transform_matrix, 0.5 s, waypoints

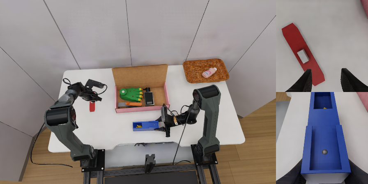R 172 -79 29, 1 83 -56, 100 -1 0, 45. L 347 308 103, 23 -13 -97, -38 -93 3, 38. Camera -147 23 1051, 48 0 -88, -4 -100 -2
right matrix: 0.003 1.000 0.010 0.172 0.557 -0.010 0.830 -0.079 0.830 0.003 -0.557 0.029; gripper: 0.045
left matrix: 0.899 -0.376 0.227 0.347 -0.355 -0.926 -0.127 0.308 0.258 0.033 -0.966 0.103; gripper: 0.038

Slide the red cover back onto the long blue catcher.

right gripper: 0.000
left matrix: 0.938 -0.230 0.260 0.351 -0.219 -0.973 -0.073 0.337 0.270 0.012 -0.963 0.097
